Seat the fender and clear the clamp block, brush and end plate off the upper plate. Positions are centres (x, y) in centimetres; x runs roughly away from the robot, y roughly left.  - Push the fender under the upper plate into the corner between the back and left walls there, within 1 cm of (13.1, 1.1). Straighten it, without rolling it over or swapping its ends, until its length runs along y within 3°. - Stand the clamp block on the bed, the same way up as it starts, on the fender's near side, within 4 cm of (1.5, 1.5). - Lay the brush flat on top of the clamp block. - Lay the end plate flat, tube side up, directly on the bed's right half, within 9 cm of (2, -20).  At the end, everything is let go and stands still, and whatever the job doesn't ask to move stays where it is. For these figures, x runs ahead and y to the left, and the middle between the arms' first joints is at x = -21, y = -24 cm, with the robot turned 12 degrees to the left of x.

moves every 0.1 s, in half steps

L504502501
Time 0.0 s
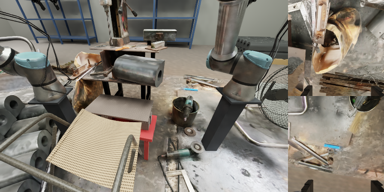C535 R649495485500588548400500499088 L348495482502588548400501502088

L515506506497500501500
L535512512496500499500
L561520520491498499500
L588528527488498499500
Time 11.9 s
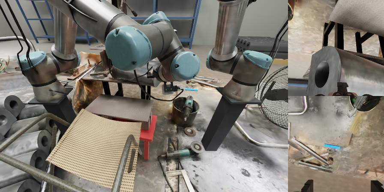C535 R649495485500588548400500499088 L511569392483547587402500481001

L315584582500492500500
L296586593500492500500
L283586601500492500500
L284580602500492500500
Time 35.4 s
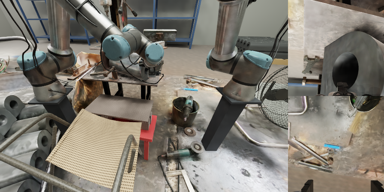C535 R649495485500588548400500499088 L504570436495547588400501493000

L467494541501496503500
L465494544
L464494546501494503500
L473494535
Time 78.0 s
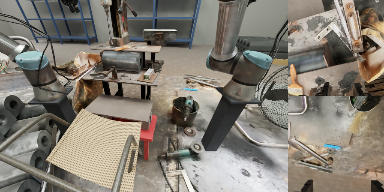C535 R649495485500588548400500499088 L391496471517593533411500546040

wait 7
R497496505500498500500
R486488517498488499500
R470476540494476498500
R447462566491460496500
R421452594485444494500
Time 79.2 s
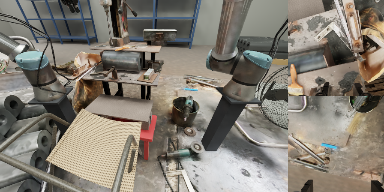C535 R647493488498588547400501493088 L391496471517593533411500546040

R389446623481428492500
R350448647481414489500
R311458666479404488500
R342472631484422489500
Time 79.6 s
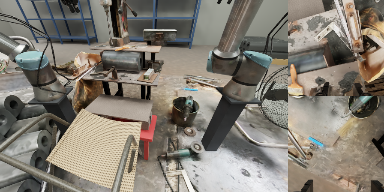C535 R630486505486592536409503459088 L391496471517593533411500546040

R305486635484418489500
R267502634483412486500
R305506604486430488500
R260522602486420485500
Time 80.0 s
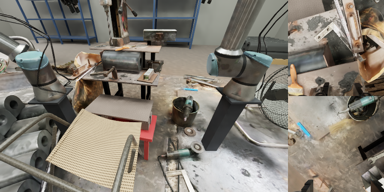C535 R606485521481595524428503431088 L391496471517593533411500546040

R225538590487416484500
R272536567489432488500
R238550553490426486500
R305540533492446490500
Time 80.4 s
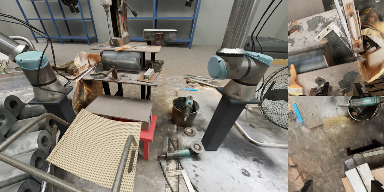C535 R577489530481597513453502412088 L391496471517593533411500546040

R275552520491440489500
R256562505492438487500
R304552499494450491500
R299556488495450489500
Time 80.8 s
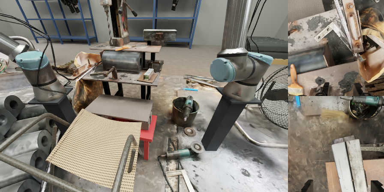C535 R554495532483598506473501404088 L391496471517593533411500546040

R322554480496456492500
R354546480496464492500
R398534483496476495500
R437520489498484496500
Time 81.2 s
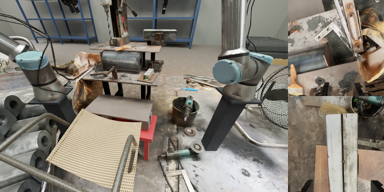C535 R533501530485599501490500401088 L391496471517593533411500546040

R466510493499492497500
R482506498
R491502499
R496502499
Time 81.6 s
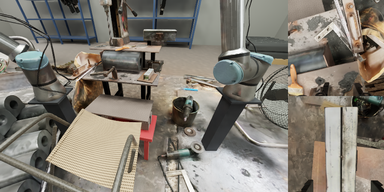C535 R530502529486599501493500400088 L391496471517593533411500546040

hold
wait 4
R498516503
R490560508
R483616508
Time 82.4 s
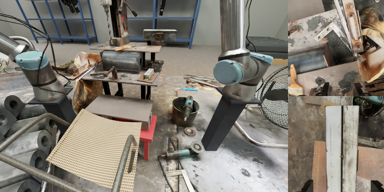C535 R529505530486599501493500400088 L391497471517593533411500546040

R476666503
R476686496
R481666489
R488618489
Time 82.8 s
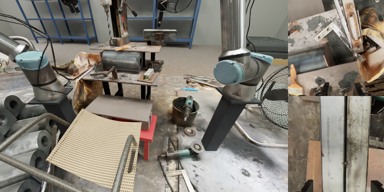C535 R527525530486599501493500400088 L391497471517593533411500546040

R492574490
R497538493
R499518494
R501506496
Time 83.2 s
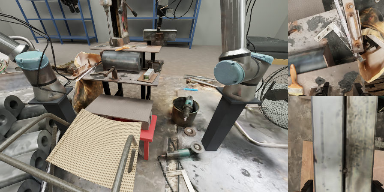C535 R526531529486599501493500400088 L391497471517593533411500546040

hold
hold
hold
hold
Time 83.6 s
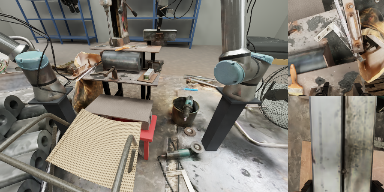C535 R526532529486599501493500400088 L391497471517593533411500546040

hold
R500500500500500500460
R500500500500500500460
R500500500500500500460
